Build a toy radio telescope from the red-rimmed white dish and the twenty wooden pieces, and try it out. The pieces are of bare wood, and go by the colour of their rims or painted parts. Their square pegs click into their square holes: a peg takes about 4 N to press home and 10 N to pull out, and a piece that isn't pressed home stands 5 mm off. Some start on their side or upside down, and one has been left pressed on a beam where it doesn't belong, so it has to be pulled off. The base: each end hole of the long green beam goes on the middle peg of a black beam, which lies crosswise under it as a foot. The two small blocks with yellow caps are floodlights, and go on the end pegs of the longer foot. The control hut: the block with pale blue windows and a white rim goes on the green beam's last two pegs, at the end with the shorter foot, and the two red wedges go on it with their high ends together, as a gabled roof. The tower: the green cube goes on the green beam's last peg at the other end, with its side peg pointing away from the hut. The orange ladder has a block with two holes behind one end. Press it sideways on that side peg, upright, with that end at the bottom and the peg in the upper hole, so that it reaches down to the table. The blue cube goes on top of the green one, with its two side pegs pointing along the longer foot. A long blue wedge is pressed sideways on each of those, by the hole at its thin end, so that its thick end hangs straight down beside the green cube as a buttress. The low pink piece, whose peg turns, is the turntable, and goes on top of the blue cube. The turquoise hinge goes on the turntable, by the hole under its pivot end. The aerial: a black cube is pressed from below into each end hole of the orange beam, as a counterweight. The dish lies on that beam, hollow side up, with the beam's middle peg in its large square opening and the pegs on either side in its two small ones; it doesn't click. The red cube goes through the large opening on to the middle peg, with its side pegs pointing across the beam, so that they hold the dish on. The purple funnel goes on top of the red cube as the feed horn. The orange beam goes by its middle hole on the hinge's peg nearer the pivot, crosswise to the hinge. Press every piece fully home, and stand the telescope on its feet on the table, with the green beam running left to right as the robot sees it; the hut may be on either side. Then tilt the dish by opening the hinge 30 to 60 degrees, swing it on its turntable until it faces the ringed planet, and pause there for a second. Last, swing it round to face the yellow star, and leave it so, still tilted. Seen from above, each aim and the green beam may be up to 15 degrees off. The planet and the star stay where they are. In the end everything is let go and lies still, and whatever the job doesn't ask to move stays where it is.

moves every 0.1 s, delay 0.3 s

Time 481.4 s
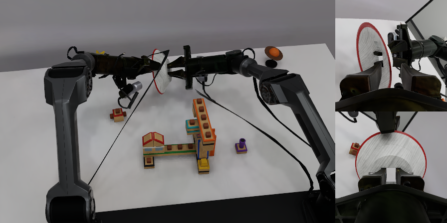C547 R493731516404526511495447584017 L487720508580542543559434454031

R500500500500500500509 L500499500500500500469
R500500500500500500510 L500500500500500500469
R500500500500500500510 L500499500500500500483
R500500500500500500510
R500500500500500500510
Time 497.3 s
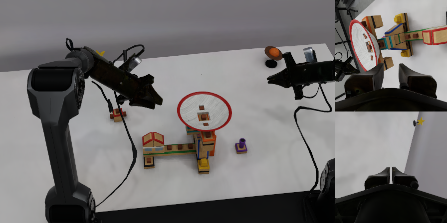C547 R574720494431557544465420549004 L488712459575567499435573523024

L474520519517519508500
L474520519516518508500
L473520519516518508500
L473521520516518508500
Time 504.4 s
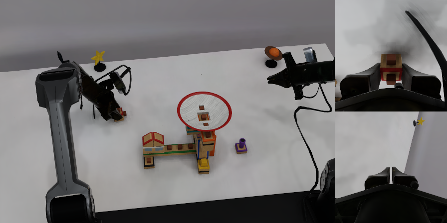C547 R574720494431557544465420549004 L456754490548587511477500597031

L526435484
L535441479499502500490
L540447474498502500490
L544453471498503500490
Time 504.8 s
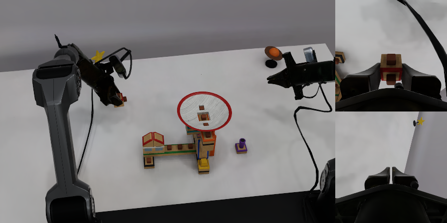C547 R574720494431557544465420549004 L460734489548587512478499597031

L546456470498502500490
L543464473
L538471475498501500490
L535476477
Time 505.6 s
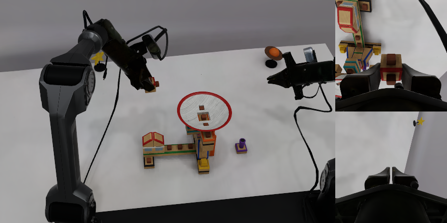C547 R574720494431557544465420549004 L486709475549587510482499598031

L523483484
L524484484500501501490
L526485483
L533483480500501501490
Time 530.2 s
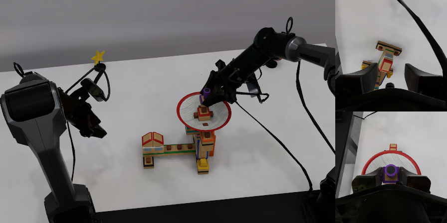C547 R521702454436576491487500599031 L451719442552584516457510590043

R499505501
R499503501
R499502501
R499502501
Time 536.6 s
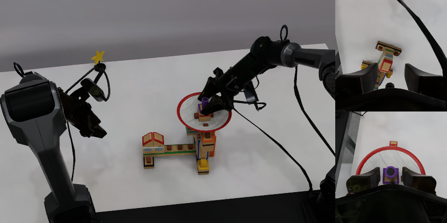C547 R520707454435576492488500599043 L451719442552584516457510590043

R501506500
R503500501 L514494502501500498500
R505494501 L528489505503501496500
R508488501 L539484506504502494500
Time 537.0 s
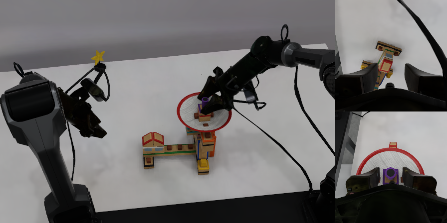C547 R520707454435576492487499599043 L451719442552584516457510590043

R510482501 L542482508505501494500
R511478502 L542482509505501494500
R508482502 L529488508504499496500
R517489503502500499500 L529488508504499496500
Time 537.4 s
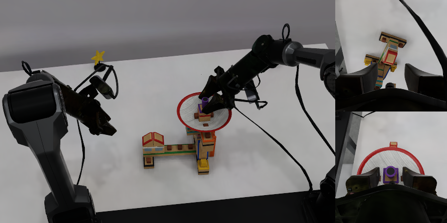C547 R521705454435576491487501599043 L461716443557580516461510592043

R526494504504501498500 L532486509504499496500
R534496505505501498500 L539483510505500495500
R527499502504500498500 L529486509504500496500
R529503502504499498500 L529485511505499496500
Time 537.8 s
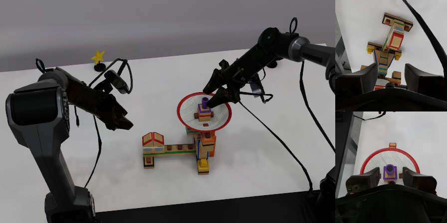C547 R525701455435576493489499599043 L472712444562576517463509593043

R533507502505499498500 L532482513506499496500
R539510503507499498500 L539480514507500495500
R530508502505499498500 L529483512506499496500
R529508503506499499500 L530483512505499496500
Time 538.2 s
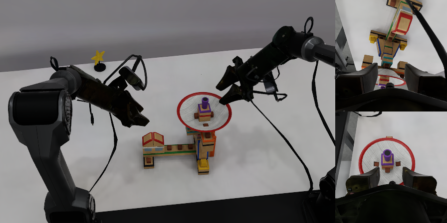C547 R535701457436576498490495599043 L483709445566573518466508594043

R532508504506500499500 L533482513505499495500
R538509505507500499500 L540480514506500494500
R528506504505501499500 L530485512504499495500
R527506503506500499500 L530485512504499496500
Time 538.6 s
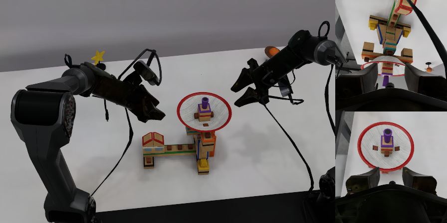C547 R545704458437577502489489599043 L494704447570569520468505595043

R530507504506500499500 L534484512505499495500
R536509505507501499500 L540481513505500494500
R528506504505501499500 L530485511504499495500
R527506503505500500500 L525492511504499497500
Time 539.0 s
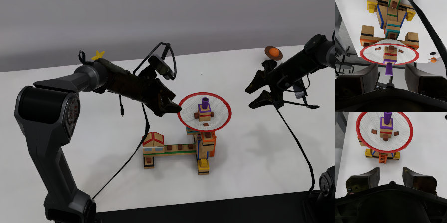C547 R555707460437578507490483598043 L505700449574564521471503596043

R528506504506500500500 L521498511503499497500
R529507503506500500500 L521500511503499498500
R525507502504500499500 L518500510503499498500
R516505500 L512498509503499499500
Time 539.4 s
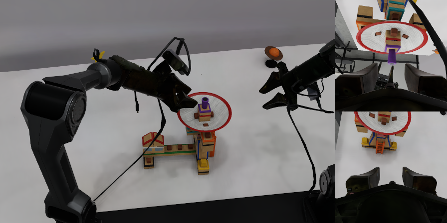C547 R565709462438577513491477597043 L514698450577560521472502596043

R512505499501499500500 L507497507503499499500
R511506498501499500500 L504496507503498500500
R511507498 L503496506503498500500
R510506498 L502496506
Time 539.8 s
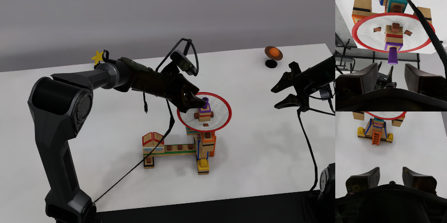C547 R572710464439577517492472596043 L518699451578559521472503596043

R509505498500500501500 L502496506
R508505498 L501496505
R508505498 L501498503
R506505498500499500500
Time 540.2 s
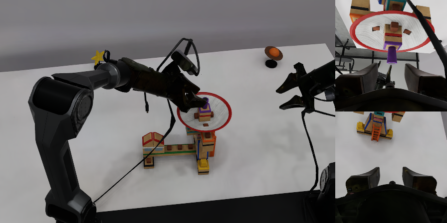C547 R576711464439577519492470595043 L518698452578558523471501596043

R503504498
R501503497
R500503497
R500503497
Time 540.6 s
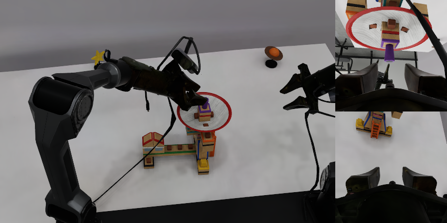C547 R578712464439577520491469595043 L519698453578558524470500596043

R500503497
R500502498
hold
hold
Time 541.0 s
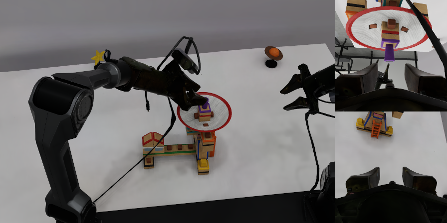C547 R578712464439577520491469595043 L519698453578558524470500596043

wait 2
L504506501
L506512502
L507515502
L505512501
L504511500
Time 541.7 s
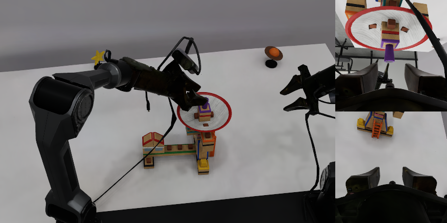C547 R578713464439577519491470595043 L520699453578558524471500596043

L503511499
L503512498
L502512498
L501511497
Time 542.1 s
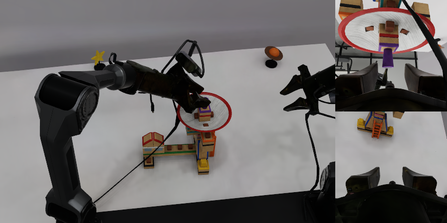C547 R578713464439577519491470595043 L522702454578557525470499596043

L501511497
L502511497
L501509497
L500507497
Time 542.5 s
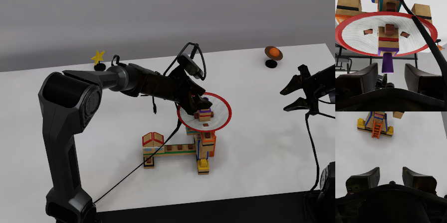C547 R578713464439577519491470595043 L523704455578557525470499595043

L499506497
L499505497
L499505496
L499504496
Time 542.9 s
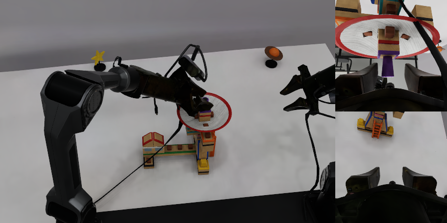C547 R578713464439577519491470595043 L523705455578557525470499595043

L499504497
L499502498
hold
hold
hold
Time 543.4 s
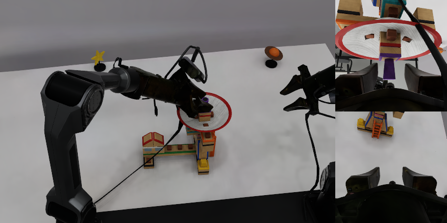C547 R578713464439577519491470595043 L523706454578558524470500596043

hold
L500500500499500500460
L500500500499500500460
L500499500500500500471
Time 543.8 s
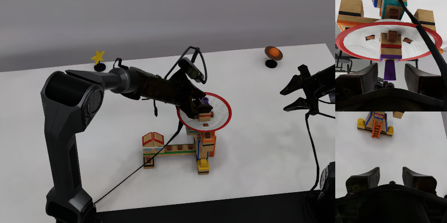C547 R578713464439577519491470595043 L523706454578558524470500596043

L500500500500501500484
L500500501500501500484
L500499501500501500484
L501500502500500502490
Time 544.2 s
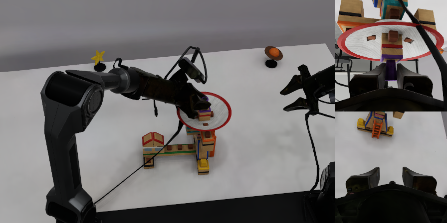C547 R578713464439577519491470595043 L523706454578558524471500596017

L503500503500499504490
L504500503500499506490
L505500503500498507490
L506500504500498509490
L506500504500498510490
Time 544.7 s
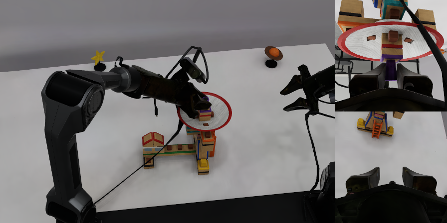C547 R578713464439577519491470595043 L524706454576561523471500596017

L507500504499499510490
L508501505499499511490
L509501504499499512490
L510501504500499513490
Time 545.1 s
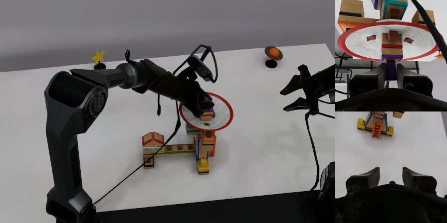C547 R578713464439577519491470595043 L526706454569568522472498596017

L512502504500499515490
L513503504499499517490
L513504504499499518490
L512504504499499518490
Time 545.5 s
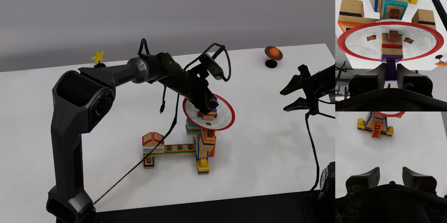C547 R578713464439577519491470595043 L529707455559578521472496596017

L507503503500500512490
L506503503500500510490
L507503503500500510490
L506503502500500509490
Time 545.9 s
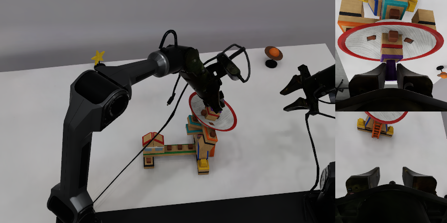C547 R578713464439577519491470595043 L533708455542589519472493596017

L506503502500500509490
L506503503500500509490
L507504503500500510490
L507504502500500510490
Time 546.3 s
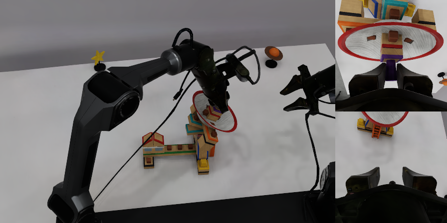C547 R578713464439577519491470595043 L534709455533593518473491596017

L504503502500500507490
L502501502501501503490
L501500502
hold
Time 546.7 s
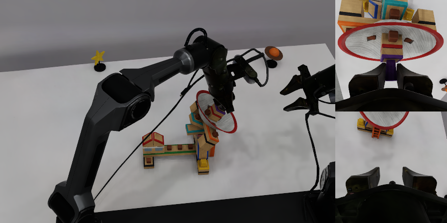C547 R578713464439577519491470595043 L536711456523596516474490596017

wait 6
L501500501501500500514
hold
hold
L501499500500500499492
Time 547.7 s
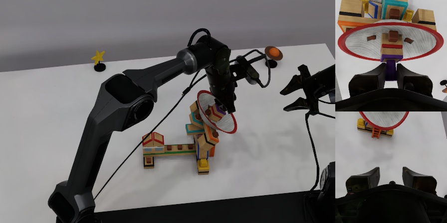C547 R578713464439577519491470595043 L536711456522596517474490596018

L502498499499500499491
L501498498499500499494
L501498498
L500498498
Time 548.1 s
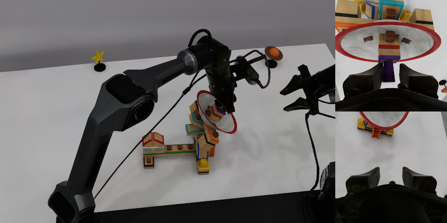C547 R578713464439577519491470595043 L536711457522596518474488596022

L500499499
L499498500498500493500
L498497502497501486500
L498497505497499485500
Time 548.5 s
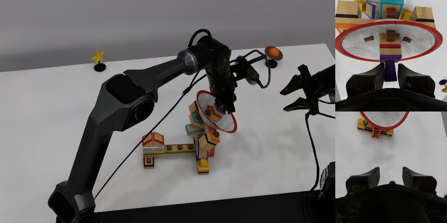C547 R578713464439577519491470595043 L536711456522596517474489596021

L498497508497496487500
L499498508498492491500
L499498508498489494500
L497498509498485496500
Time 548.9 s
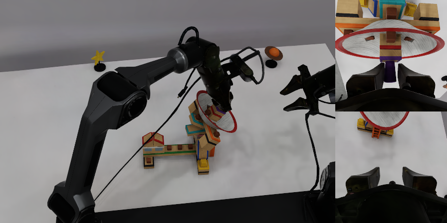C547 R578713464439577519491470595043 L536711458535593514472496596021

L496498511498481497500
L494499512499478498500
L492499512500477499500
L491499511501477499500
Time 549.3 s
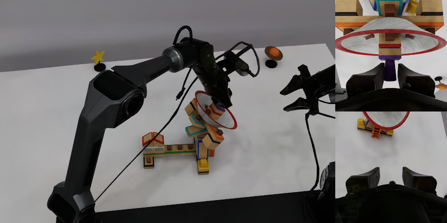C547 R578713464439577519491470595043 L536711460538591516460500592021

L492499510501478500500
L495499506501485500500
L495499505501486500500
L495499506501486500500
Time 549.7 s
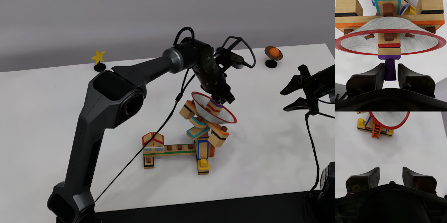C547 R578713464439577519491470595043 L534711463533591525438501579021

L495499506500485499500
L494499506501485500500
L494499505501487500500
L495499504501488500500
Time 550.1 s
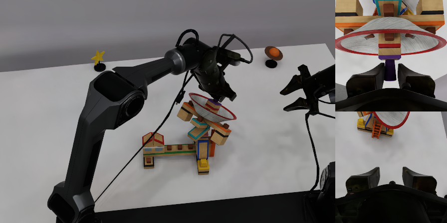C547 R578713464439577519491470595043 L532711465529591530427501568021

L496500502500492500500
L498500501500495501500
hold
hold
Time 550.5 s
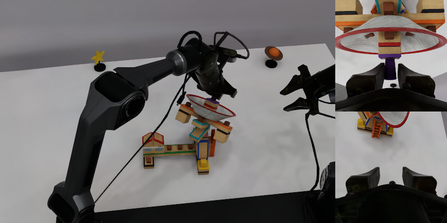C547 R578713464439577519491470595043 L531710467525591534418501558021

hold
L499502499
L499502499
hold
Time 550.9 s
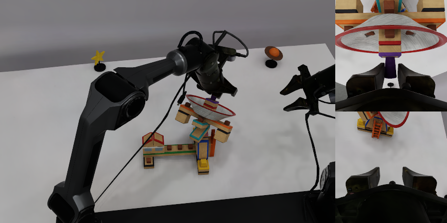C547 R578713464439577519491470595043 L531710467525590535418501557021

hold
hold
hold
hold
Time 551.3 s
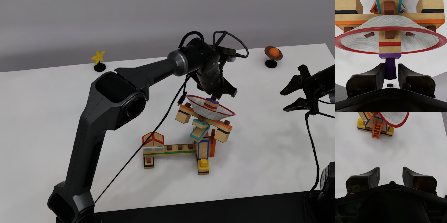C547 R578713464439577519491470595043 L530710467524591535417500556021

hold
hold
hold
hold
hold
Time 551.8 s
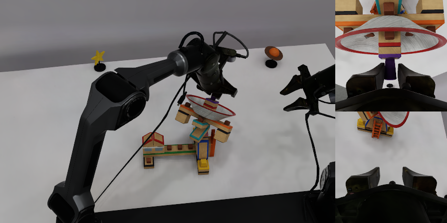C547 R578713464439577519491470595043 L530710467523591535417500556021

hold
hold
hold
hold
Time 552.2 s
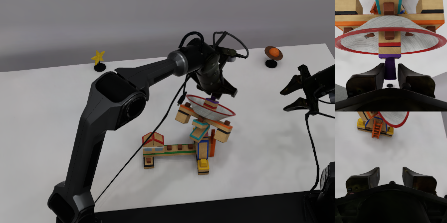C547 R578713464439577519491470595043 L530710467523591535417500556021

hold
L499499500501497499500
L498499500501493499500
L496499501501490499500
